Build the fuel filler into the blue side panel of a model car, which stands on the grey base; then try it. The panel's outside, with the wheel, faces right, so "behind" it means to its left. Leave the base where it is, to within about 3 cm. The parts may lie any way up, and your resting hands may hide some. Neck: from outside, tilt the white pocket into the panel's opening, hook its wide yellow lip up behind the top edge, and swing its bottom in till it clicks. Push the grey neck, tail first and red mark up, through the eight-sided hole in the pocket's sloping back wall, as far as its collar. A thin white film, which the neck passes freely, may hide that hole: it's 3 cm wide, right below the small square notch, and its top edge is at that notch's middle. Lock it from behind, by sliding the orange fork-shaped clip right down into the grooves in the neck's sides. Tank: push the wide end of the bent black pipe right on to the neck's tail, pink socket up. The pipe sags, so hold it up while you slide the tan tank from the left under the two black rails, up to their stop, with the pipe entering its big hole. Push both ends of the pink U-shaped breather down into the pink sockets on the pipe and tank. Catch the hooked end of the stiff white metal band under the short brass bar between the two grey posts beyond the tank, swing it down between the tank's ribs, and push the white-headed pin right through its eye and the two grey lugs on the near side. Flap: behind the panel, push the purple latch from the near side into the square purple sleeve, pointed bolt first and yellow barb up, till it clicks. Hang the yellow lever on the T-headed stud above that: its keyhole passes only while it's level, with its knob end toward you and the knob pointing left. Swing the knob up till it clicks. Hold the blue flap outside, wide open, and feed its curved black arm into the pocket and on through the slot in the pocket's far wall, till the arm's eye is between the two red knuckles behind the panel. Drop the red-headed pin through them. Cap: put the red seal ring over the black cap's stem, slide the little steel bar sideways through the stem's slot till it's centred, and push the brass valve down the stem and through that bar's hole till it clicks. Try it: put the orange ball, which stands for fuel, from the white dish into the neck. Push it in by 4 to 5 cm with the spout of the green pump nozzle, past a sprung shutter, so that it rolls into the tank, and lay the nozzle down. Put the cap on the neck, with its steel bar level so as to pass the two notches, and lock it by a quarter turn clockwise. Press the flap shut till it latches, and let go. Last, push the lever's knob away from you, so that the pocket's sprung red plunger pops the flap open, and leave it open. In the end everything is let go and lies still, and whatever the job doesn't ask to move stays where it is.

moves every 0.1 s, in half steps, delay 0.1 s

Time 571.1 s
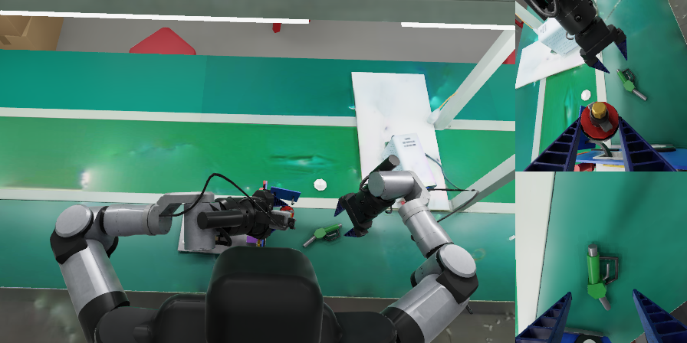C566 R571792331476597490537500407062e603702280 L524733324574563524491544411041e409697300

R495528494
R494534497
R493536493
R496528496
R497522497
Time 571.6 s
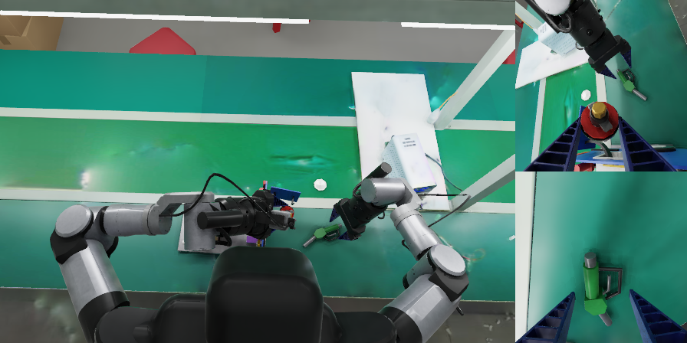C566 R569800330476597491537500407061e601706280 L524733324574563524491544411041e409697300

R497518497
R500512497
R500512497
R499512499
R497514497
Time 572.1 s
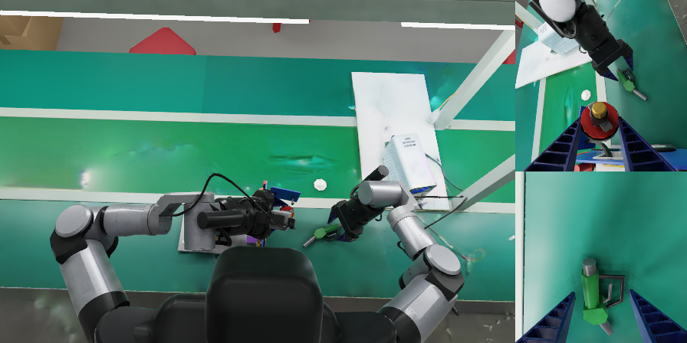C566 R568803330476597490537500407061e600708281 L524733324574563524491544411041e409697300

R500514497
R500510497
R501506499500500500460
R501504499500500500460
R501502499500500500460
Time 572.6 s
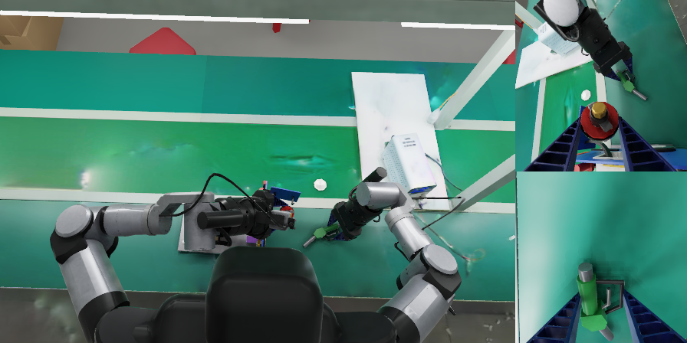C566 R568805330476597490538500407046e599709281 L524733324574563524491544411041e409697300

R501502499500502500460
R501502499500502500460
R501502499500500500460
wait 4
R501474499501500499490
R503448500503500500490
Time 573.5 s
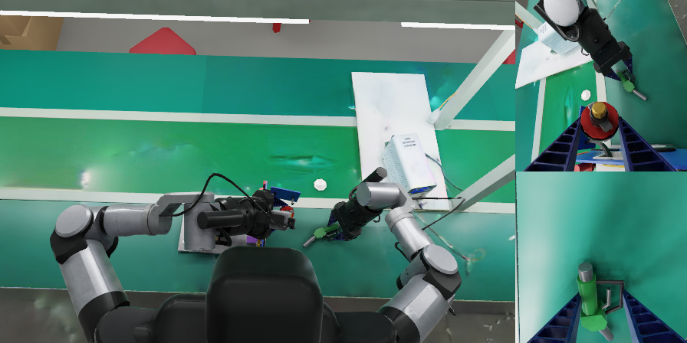C566 R568804329476597490537500407046e601708278 L524733324574563524491544411041e409697300

R501446504517500504490
R500460503529502506490
R503470494532502506490
R500470497534502507490
R502470496536502507490
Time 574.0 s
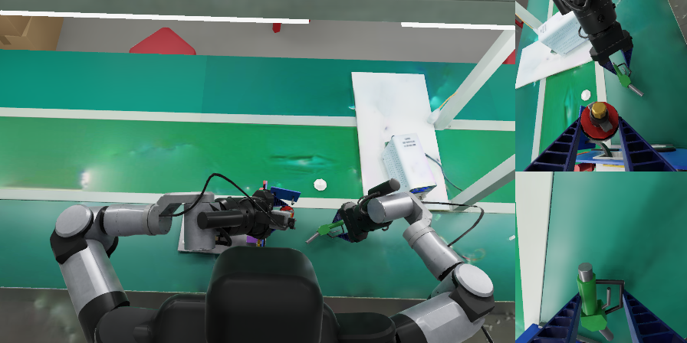C566 R570793330473595515534524409046e613700265 L524733324574563524491544411041e409697300

R502470496536502507490
R503472494534502507490
R503472497535502506490
R502472496535502506490
R497472494535502509490e510484442
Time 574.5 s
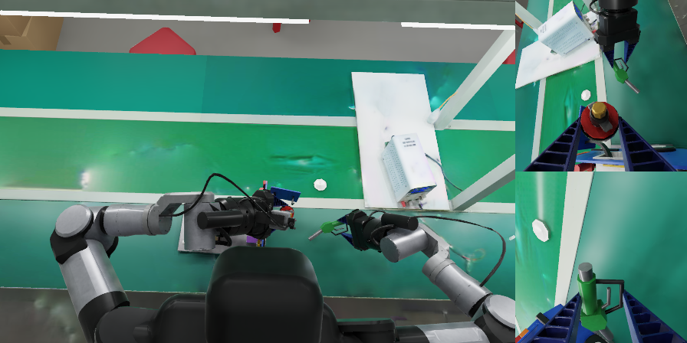C566 R572786330468583547529555422046e620692248 L524733324574563524491544411041e409697300

R493472495536504507490e504500439
R492472497535504506490
R480472496535502509490
R482472501535504509490
R479470500535506509490
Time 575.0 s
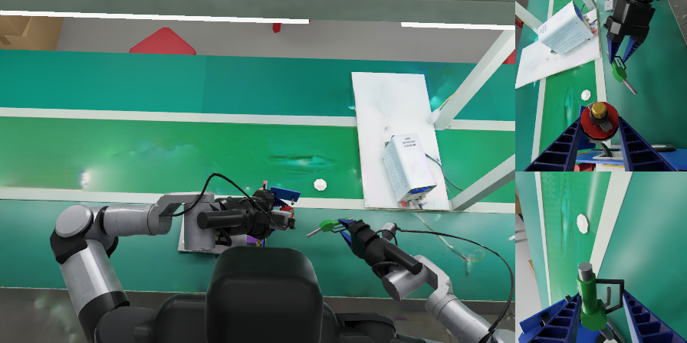C566 R569779330465560572523580444046e618696232 L524733324574563524491544411041e409697300

R477468502536504507490
R472470502536504507490
R472472502535504506490
R466472501535506506490
R460476501534504507490
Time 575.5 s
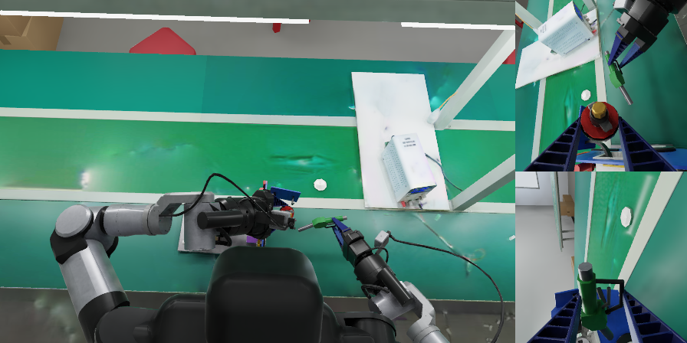C566 R561771330466530589517595474046e609710218 L524733324574563524491544411041e409697300

R459476500535504509490
R457474501536504507490
R457476501535504506490
R459476502535504506490
R456476502534504507490
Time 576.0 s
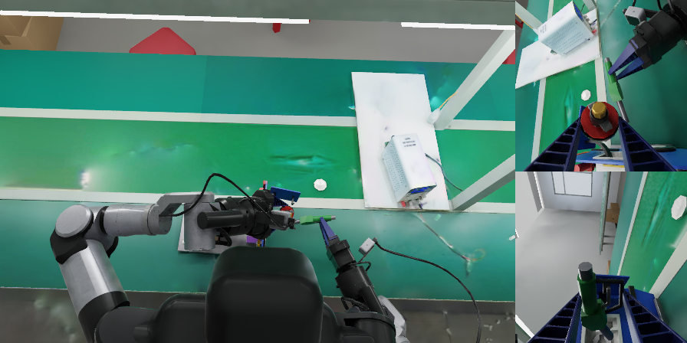C566 R550763330468497595510599507046e597723216 L524733324574563524491544411041e409697300

R456478502534502507490
R474486502520502504490
R479502503506502500490
R474506505503500500490
R473506503
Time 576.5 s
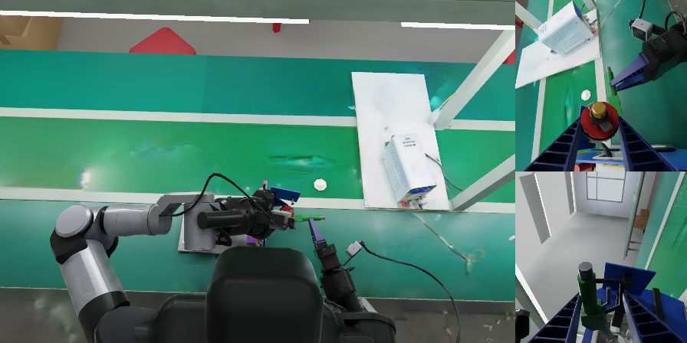C566 R542762330470481594507597522046e589731218 L524733324574563524491544411041e409697300

R479504503503500500490
R481502503
R486502502503500500490
R487502504
R487502504
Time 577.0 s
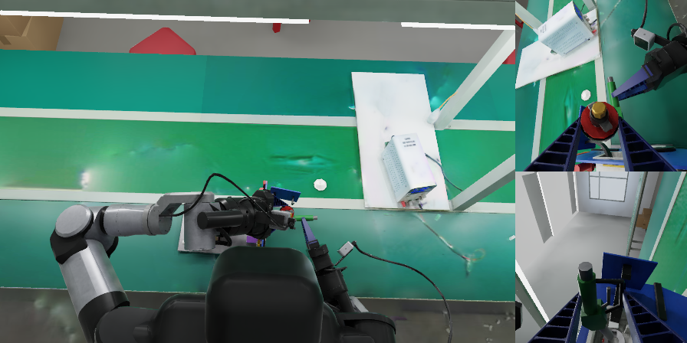C566 R537763330470480593507597523046e586734219 L524733324574563524491544411041e409697300

R487500504503500500490
R489502502
R493500501
R497498503
R499496501
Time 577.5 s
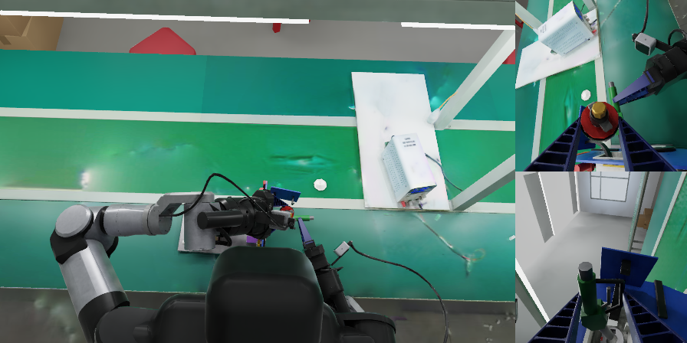C566 R535763330470479593507597524046e584735220 L524733324574563524491544411041e409697300

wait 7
R496502501
R492504500500500503490
R493506498
R492506500
R490504501
R492502500
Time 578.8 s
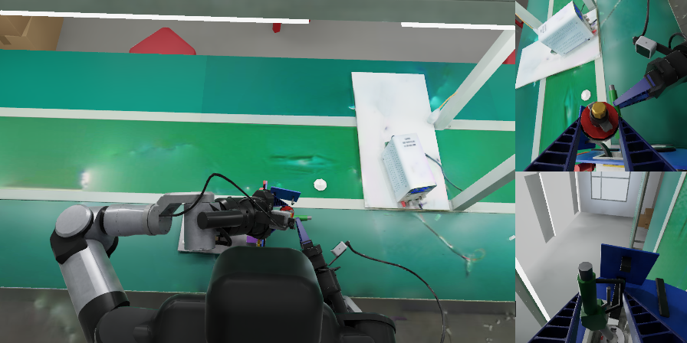C566 R533764330471478593506597525046e583736220 L524733324574563524491544411041e409697300

R494504500
R492506500
R490506501
R492506500
R492506500
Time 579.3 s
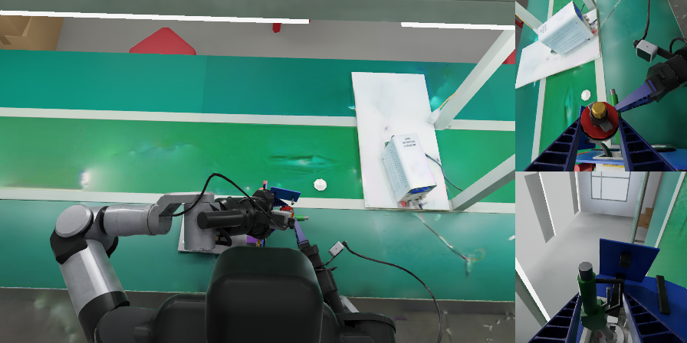C566 R531764330471478593506597524046e581737221 L524733324574563524491544411041e409697300

R490506501
R489504500
R489504500
R489506500
R487506501
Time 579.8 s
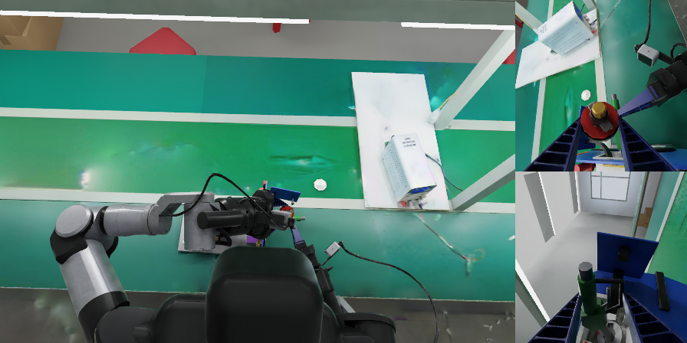C566 R528766330471478593506597524046e579738221 L524733324574563524491544411041e409697300

R487506501
R490506501
R489506500
R489506500
R489504500
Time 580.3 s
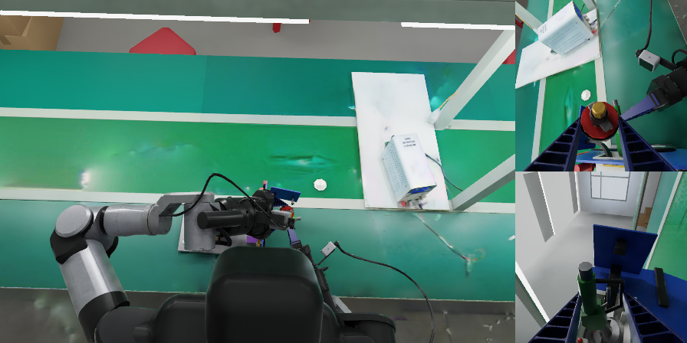C566 R525767331471478593506597524046e577739222 L524733324574563524491544411041e409697300

R489506500
R487506501
R487506501
R489506500
R489506500
